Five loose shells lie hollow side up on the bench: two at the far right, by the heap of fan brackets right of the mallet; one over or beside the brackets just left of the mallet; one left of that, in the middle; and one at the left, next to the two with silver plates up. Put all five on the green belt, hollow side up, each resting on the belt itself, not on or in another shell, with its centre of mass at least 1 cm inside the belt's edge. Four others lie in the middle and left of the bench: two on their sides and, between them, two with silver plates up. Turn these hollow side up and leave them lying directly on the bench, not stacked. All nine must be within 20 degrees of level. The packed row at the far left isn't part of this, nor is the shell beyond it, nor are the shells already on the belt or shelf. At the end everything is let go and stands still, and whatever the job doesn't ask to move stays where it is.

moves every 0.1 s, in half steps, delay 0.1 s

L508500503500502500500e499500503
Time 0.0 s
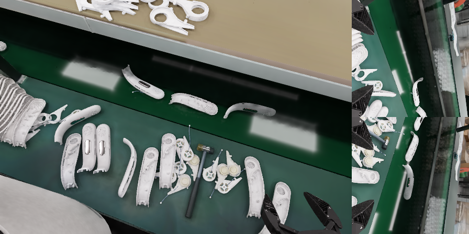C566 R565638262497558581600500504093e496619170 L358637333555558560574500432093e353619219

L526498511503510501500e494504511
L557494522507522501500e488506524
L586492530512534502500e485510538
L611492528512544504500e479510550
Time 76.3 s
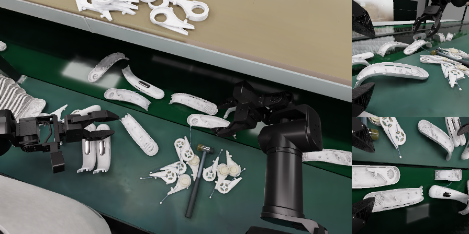C566 R531676325439577521532500595085e543610231 L451669316586545526461589476085e325602265

hold
L500500500499500503500e500500500
L501506497496500506500e502500504
L504508494490502508500e505500511
L506516489486504514500e505502517
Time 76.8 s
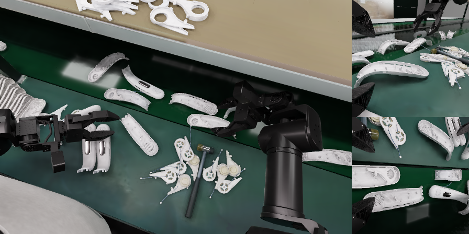C566 R531676325439577521532500595085e543610231 L451670316584548525459587473085e325602266

L505518485485506517500e507502523
L504518477480508521500e509500527
L498520468477510524500e510500530
L495516461476514527500e511500532
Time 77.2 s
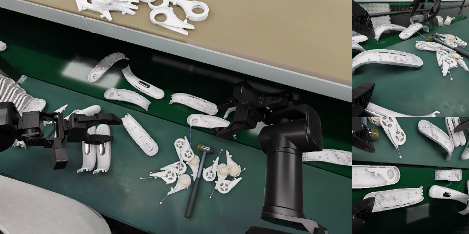C566 R531676325439577521532500595085e543610231 L451675311576564512444574463085e327602271

L488516453475516529500e512498534
L483508448475518529500e512496536
L474502441474520532500e512494536
L464496439475522534500e512492536
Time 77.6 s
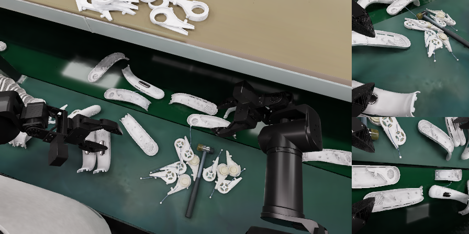C566 R531676325439577521532500595085e543610231 L447678301562578493427554459085e329602277

L455488438475524534500e512490536
L448482441477524533500e510488535
L444476447480524532500e508488531
L444474452482524529500e509488529
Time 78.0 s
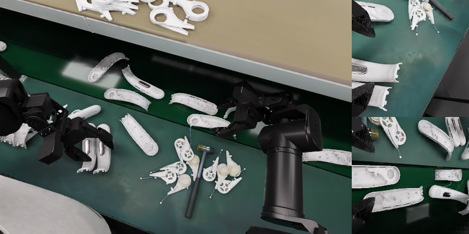C566 R531676325439577521532500595085e543610231 L437676288538587469410526465085e331600283

L444472458483524526500e508490525
L448472467486520523500e506490521
L457474474488516518500e505490517
L467480483493512514500e503492514
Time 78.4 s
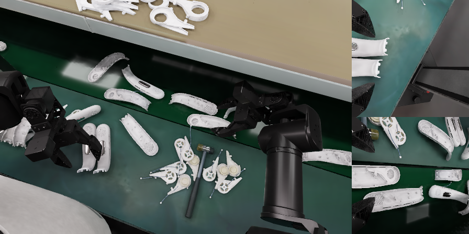C566 R531676325439577521532500595085e543610231 L426671280516587454403506477085e333598288

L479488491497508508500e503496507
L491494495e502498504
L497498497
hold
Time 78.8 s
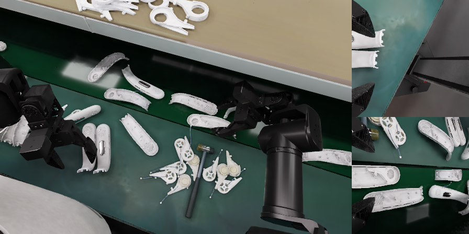C566 R531676325439577521532500595085e543610231 L422669278510587451402501481085e333597289

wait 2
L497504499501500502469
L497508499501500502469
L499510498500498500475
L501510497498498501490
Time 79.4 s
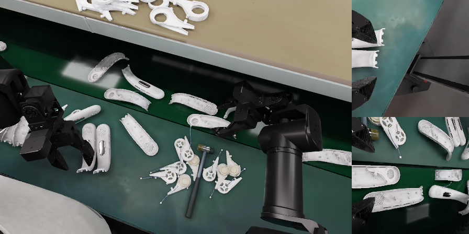C566 R531676325439577521532500595085e543610231 L422670278510587451402500481060e333597289

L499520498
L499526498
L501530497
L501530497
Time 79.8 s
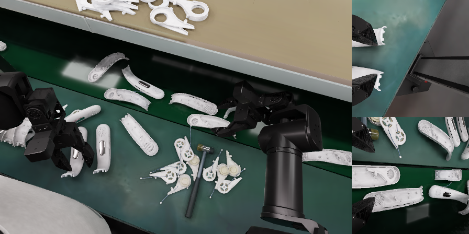C566 R531676325439577521532500595085e543610231 L422673278510587451402500480055e334599289

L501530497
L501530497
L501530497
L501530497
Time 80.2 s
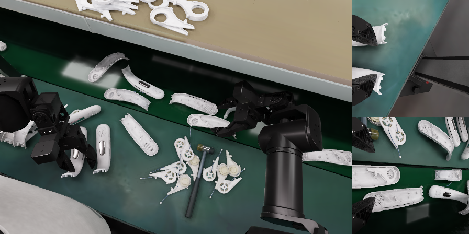C566 R531676325439577521532500595085e543610231 L422679278510587451402500480055e335601288

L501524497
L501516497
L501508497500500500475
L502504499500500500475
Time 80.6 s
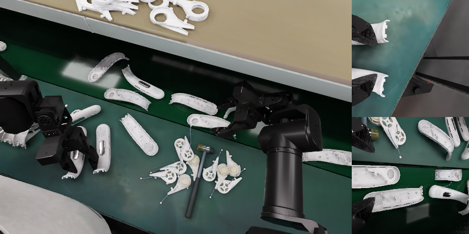C566 R531676325439577521532500595085e543610231 L422683278509587451402499480049e336602288

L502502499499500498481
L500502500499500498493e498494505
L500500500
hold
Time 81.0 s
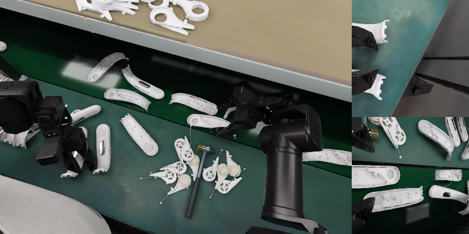C566 R531676325439577521532500595085e543610231 L422683278510586451402500480031e336602288

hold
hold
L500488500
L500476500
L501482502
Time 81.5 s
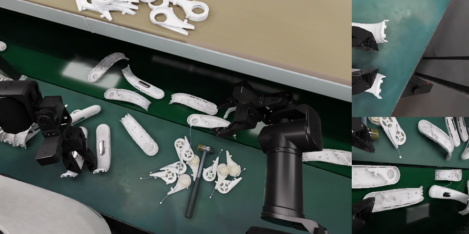C566 R531676325439577521532500595085e543610231 L422682278510586450402500480030e336601288

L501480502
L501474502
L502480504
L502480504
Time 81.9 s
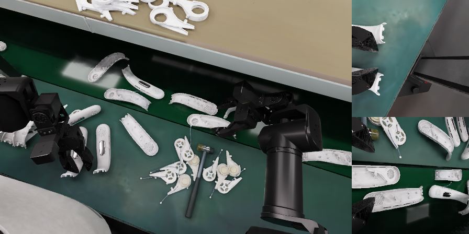C566 R531676325439577521532500595085e543610231 L422678278510586450402500480030e335600289

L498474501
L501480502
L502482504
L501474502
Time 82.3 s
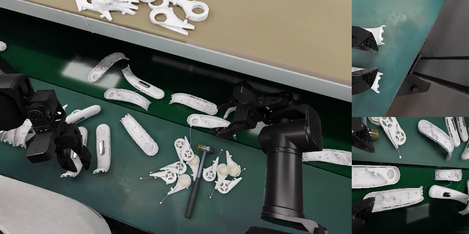C566 R531676325439577521532500595085e543610231 L422674277510586450402500480030e334598289

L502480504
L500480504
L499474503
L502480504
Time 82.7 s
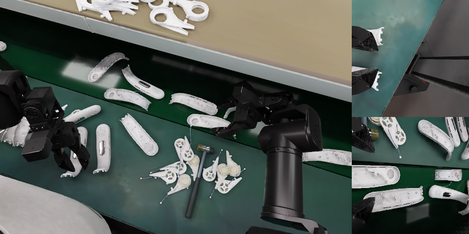C566 R531676325439577521532500595085e543610231 L422670277510586450402500480030e333597290

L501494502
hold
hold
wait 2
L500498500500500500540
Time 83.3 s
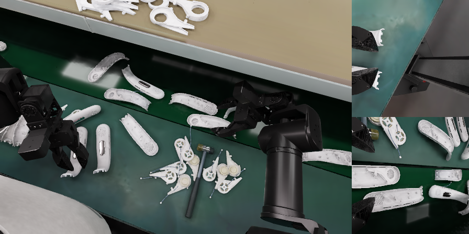C566 R531676325439577521532500595085e543610231 L422668278510586451402500480030e333596290

L502498499500500500540
L501500502500500500540
L500500500500500500523
L500500500500500500511
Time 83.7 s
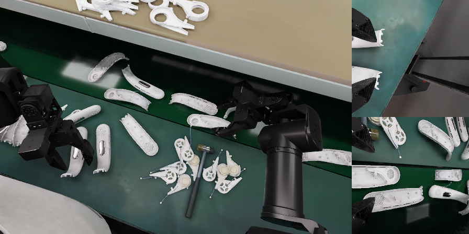C566 R531676325439577521532500595085e543610231 L422668278510586451402500480072e333596290

hold
hold
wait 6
L484508498507504501500e491492495
L451522492521514504500e472474483
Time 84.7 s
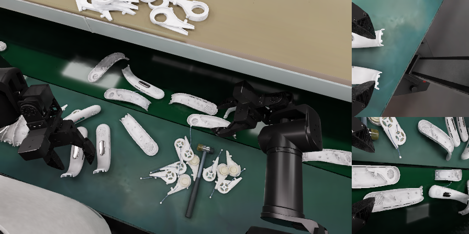C566 R531676325439577521532500595085e543610231 L421668278510587452402500481079e332595290

L426528483530522505500e458460476
L435518479521520504500e463462478
L467506483507510501500e483480490
L491502495
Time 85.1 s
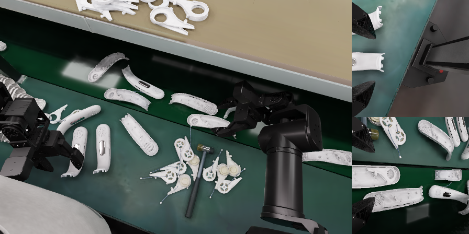C566 R531676325439577521532500595085e543610231 L410672276503594466400500492079e326590286

hold
hold
hold
L499504498491500499482
